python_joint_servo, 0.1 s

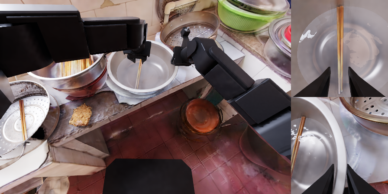R joints -38 21 43 -86 -49 -28 65, 653 -104 93, 46 31 -83, 21 -95 -23, 22. L joints 73 -15 -94 75 92 54 -59, 649 59 100, 18 -1 -98, -12 -99 -1, 31. Torso joints 60. Base. Camera 217 26 520, 50 0 -86, 1 -100 0
right.servo_j([-0.659, 0.360, 0.758, -1.495, -0.852, -0.487, 1.134])
right.gripper.move(0.022)
left.servo_j([1.268, -0.259, -1.640, 1.308, 1.606, 0.941, -1.038])
left.gripper.move(0.031)
torso.move(0.060)
base.move(0.000, 0.000, 0.000)

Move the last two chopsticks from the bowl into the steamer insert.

right.gripper.move(0.019)
left.servo_j([1.240, -0.255, -1.633, 1.280, 1.598, 0.925, -1.038])
left.gripper.move(0.033)
base.move(0.000, 0.000, 0.001)
